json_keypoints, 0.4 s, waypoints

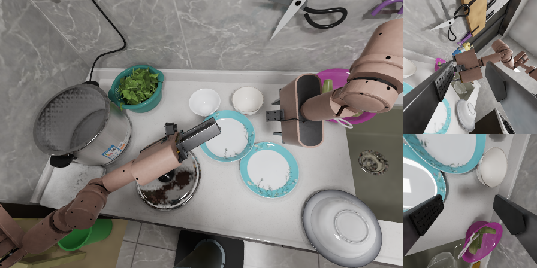R 541 -232 151, 38 15 -91, 91 13 40, 82. L 430 -61 288, 52 -84 18, -62 -22 75, 51. Camera 244 -120 684, 38 19 -91, 15 -98 -14
{"right": {"points": [494.6, -249.5, 260.6, 494.5, -238.5, 130.8, 586.6, -225.2, 171.6]}, "left": {"points": [368.1, 39.5, 266.5, 408.3, -68.6, 314.8, 452.1, -53.0, 261.8]}}

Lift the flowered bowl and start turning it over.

{"right": {"points": [572.2, -202.1, 273.3, 581.4, -200.2, 143.2, 663.3, -160.9, 189.5]}, "left": {"points": [368.1, 39.6, 266.6, 408.4, -68.5, 314.8, 452.1, -53.0, 262.0]}}
